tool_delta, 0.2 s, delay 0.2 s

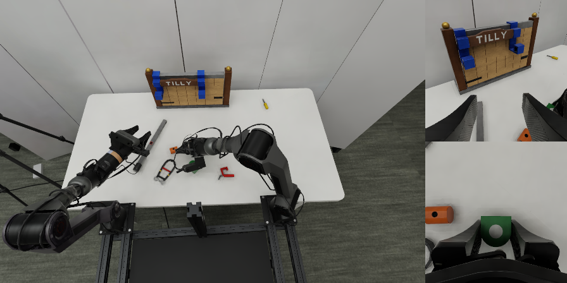R -87 891 454, -15 87 47, 95 0 30, 36. L -266 721 428, 46 24 86, 88 0 -47, 49. Camera 936, 0 88 47, 100 0 0

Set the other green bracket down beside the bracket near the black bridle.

R499499502501500500516 L494497505502495501501
